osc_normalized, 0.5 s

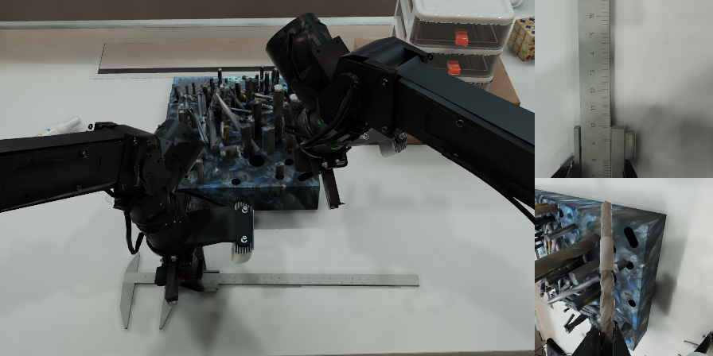R 403 -62 177, 53 11 -84, -83 -14 -54, 9. L 325 80 14, -3 -29 -96, -100 5 1, 29. Camera -124 13 718, 66 -4 -75, -5 -100 1

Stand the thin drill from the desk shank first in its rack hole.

[0.049, 0.150, 0.141, 0.412, 0.185, -0.371, 1.00, 0.000, 0.000, 0.000, 0.000, 0.000, 0.000, 0.58]
